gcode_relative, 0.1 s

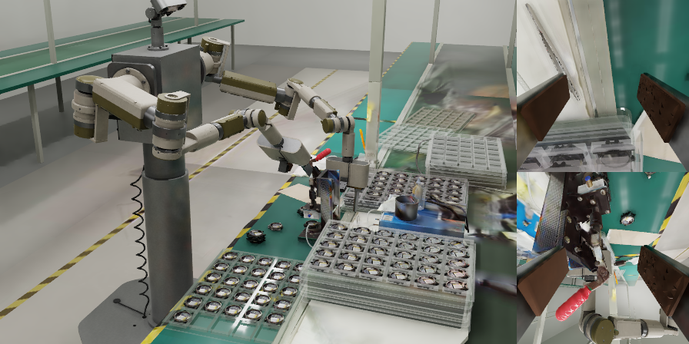R 458 40 257, 20 68 -70, -96 28 0, 67. L 570 252 61, 1 -1 -100, -99 15 -1, 66. Camera 946 -1677 896, -32 88 -34, 94 34 0

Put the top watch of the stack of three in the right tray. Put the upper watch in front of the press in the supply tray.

T1 G91 G1 X-11.4 Y-5.3 Z-17.9 A-4.4 B1.2 C-4.0 S66.7
T2 G91 G1 X-21.4 Y3.5 Z1.4 A0.0 B0.0 C-5.9 S67.2
